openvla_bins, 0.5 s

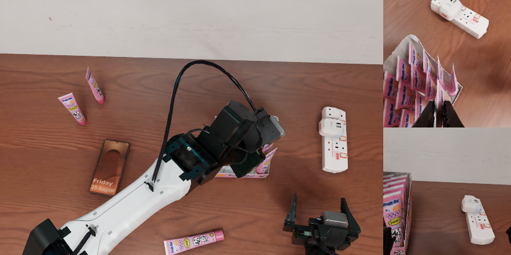R 272 161 680, 16 -86 49, 98 7 -20, 96. L 143 40 707, 63 -2 78, 48 80 -37, 6. Camera 878, 0 -44 -90

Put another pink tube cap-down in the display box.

128 128 128 128 128 128 255 128 128 128 127 128 128 0
